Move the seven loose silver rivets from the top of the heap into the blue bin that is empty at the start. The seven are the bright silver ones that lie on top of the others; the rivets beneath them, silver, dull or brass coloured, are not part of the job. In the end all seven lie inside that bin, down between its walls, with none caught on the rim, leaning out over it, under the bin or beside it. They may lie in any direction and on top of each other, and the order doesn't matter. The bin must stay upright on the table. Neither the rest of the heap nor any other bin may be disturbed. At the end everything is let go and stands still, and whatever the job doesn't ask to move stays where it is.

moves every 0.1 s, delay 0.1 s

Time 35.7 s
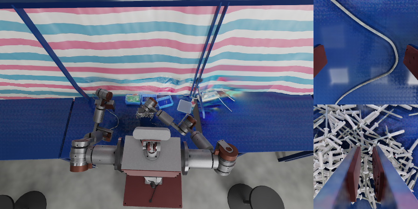C561 R477853425499592538600500503011e549793357 L391834413499600498600500495084e381811355

hold
R500501500
R500502500e499504496
Re499504496
R500500500
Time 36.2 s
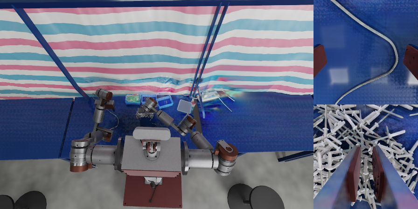C561 R477854425499592539600500503011e548793356 L391834413499600498600500495084e381811355

R500500500
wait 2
R500501500
R500502500
R500501500500500500489
R500500500500500500489
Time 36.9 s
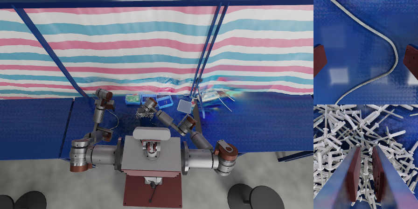C561 R477854425499592539600499503007e548793356 L391834413499600498600500495084e381811355

R501502498
hold
hold
R501495500
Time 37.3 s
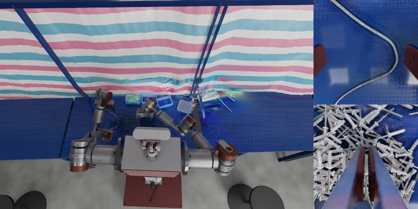C561 R477854424499592539600500503003e548794356 L391834413499600498600500495084e381811355

R500488500
R506482504
R512478509
R521473515
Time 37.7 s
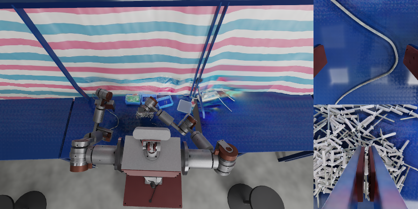C561 R479849425500592538600499503003e550793357 L391834413499600498600500495084e381811355

R526470518
R517482512
R505495504
hold
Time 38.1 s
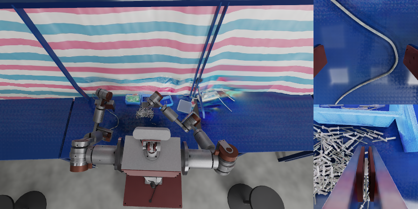C561 R486839431499592538600500502003e556791363 L391834413499600498600500495084e381811355

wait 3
R518500515499501500498e511499507
R559500547498504500498e537495521
R592496570498507500498e556491529
R581492558499506501498e548491523
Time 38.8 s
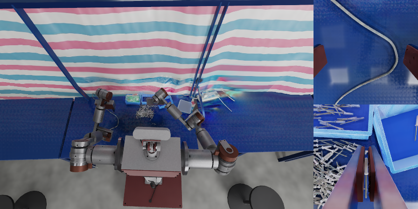C561 R502840441500593537600499501003e563790366 L391834413499600498600500495084e381811355

R538495526499503501498e523495510
R507498505
hold
hold
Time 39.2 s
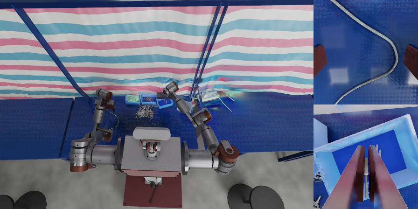C561 R517838452501594535600501496003e574788371 L391834413499600498600500495084e381811355

hold
R501506501
R501512501
R501508501
R501509500
